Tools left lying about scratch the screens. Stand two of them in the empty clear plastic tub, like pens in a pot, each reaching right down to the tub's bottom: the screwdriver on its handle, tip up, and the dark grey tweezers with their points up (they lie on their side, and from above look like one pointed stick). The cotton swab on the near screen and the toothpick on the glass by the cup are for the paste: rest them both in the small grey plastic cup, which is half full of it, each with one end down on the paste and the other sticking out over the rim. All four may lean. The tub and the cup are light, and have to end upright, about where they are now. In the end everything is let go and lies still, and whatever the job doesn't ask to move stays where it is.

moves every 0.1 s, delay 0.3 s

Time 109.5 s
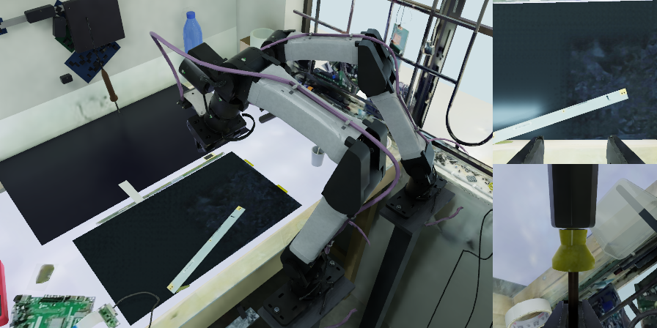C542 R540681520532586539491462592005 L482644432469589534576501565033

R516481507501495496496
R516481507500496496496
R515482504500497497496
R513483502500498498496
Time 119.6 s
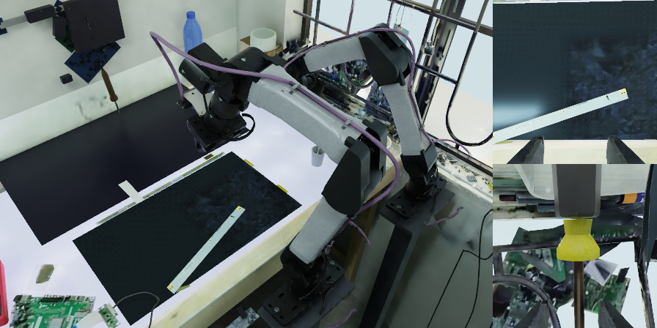C542 R560684552547553571420490560027 L482644432469589534576501565033

R511468479497515524500
R514471482498516526500
R513474485498517528500
R514479487498517528500
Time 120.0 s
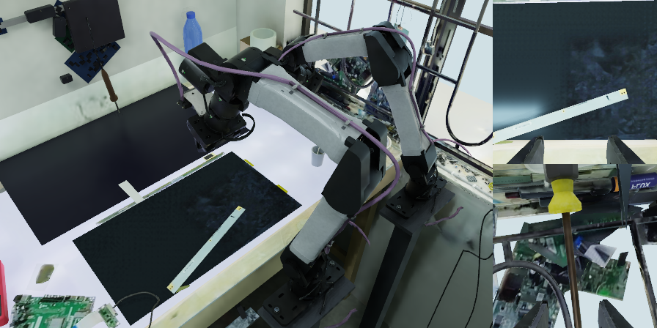C542 R558676548545558568426481565027 L482644432469589534576501565033

R513480489498518528500
R510481489498517528500
R509481488499517529500
R508480488499517529500
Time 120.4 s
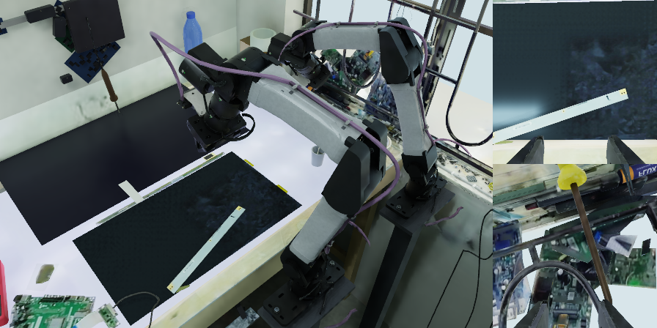C542 R561671545541568561443467575027 L482644432469589534576501565033

R508480487499518529500
R507482486498518528500
R506484486497518528500
R505483485497518528500
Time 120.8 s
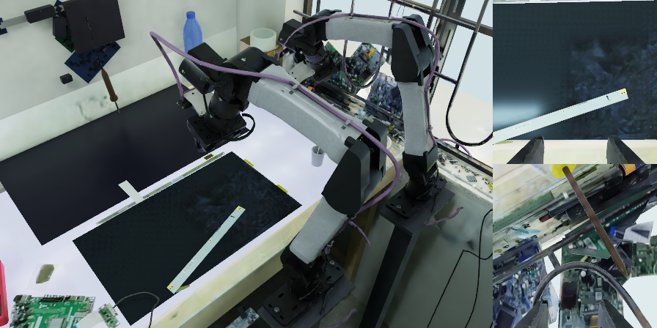C542 R565668543533577555464457583027 L482644432469589534576501565034

R505482485497518528500
R504480484497518528500
R503480484497518528500
R502480483497518528500
